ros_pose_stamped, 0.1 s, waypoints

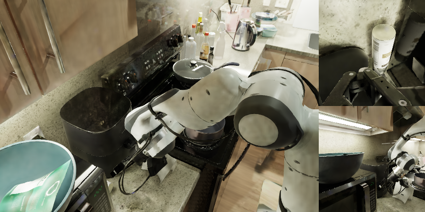R 600 121 111, 45 54 -71, -20 84 51, 63. Camera 110 444 923, 49 -59 -64, -77 -64 0
pose: {position: {x: 0.6002, y: 0.1213, z: 0.1108}, orientation: {x: -0.032, y: 0.925, z: 0.285, w: 0.251}}
gripper: {position: 0.0628}

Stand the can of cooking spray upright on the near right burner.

pose: {position: {x: 0.6104, y: 0.1511, z: 0.0679}, orientation: {x: -0.040, y: 0.930, z: 0.248, w: 0.266}}
gripper: {position: 0.0623}
